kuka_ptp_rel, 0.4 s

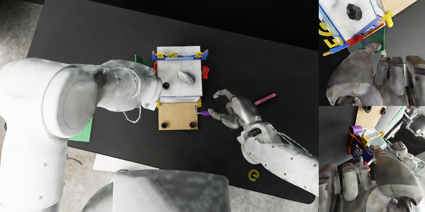R joints 100 -44 -57 93 -44 -44 11, 430 -105 108, 8 72 -69, -99 14 3, 40, tips -49 -71 199, -47 -121 200, -24 -78 96, -5 -82 91, 16 -87 80. L joints 122 -5 -70 92 75 -43 -25, 414 164 127, 13 -37 -92, -40 83 -39, 1, tips -38 89 190, -40 97 190, -25 77 99, -5 79 94, 14 83 85. Camera 245 48 1012, 15 4 -99, 24 -97 0

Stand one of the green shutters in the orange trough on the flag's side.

R: GRIP(42.3)
L: PTP_REL {A1 -0.48, A2 0.83, A3 0.42, A4 -0.57, A5 0.49, A6 -1.04, A7 0.32}
L: GRIP(0.0)
